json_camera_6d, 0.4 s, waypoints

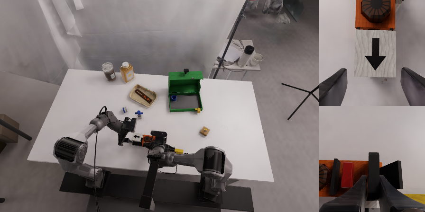R 6 201 998, 10 -12 99, 99 14 -8, 12. L -159 172 1028, 44 52 73, -14 84 -52, 63. Camera 1059, 1 -51 -86
{"right": {"position": [0.006, 0.201, 0.998], "rotation": [0.125, -0.984, -0.129, 0.987, 0.136, -0.080], "gripper": 0.012}, "left": {"position": [-0.159, 0.172, 1.028], "rotation": [0.887, -0.126, -0.444, -0.139, 0.845, -0.517], "gripper": 0.063}}

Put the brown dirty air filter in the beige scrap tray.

{"right": {"position": [0.005, 0.200, 0.997], "rotation": [0.125, -0.984, -0.129, 0.987, 0.136, -0.080], "gripper": 0.030}, "left": {"position": [-0.136, 0.157, 0.995], "rotation": [0.877, -0.135, -0.462, -0.137, 0.850, -0.508], "gripper": 0.063}}
